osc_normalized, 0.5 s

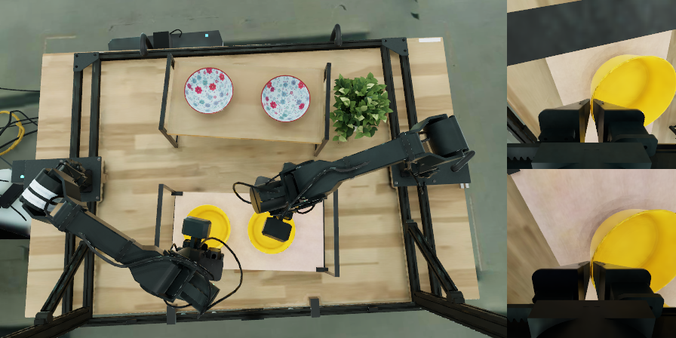R -106 -79 97, -14 22 -97, -91 35 21, 2. L -204 115 104, 17 -23 -96, 95 -22 23, 2. Camera -185 -20 1029, 19 0 -98, -5 -100 -1

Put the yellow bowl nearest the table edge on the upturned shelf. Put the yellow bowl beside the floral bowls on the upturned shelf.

[0.001, 0.005, -0.033, 0.000, 0.000, 0.000, 1.00, -0.007, 0.001, -0.038, 0.012, -0.004, -0.002, 1.00]
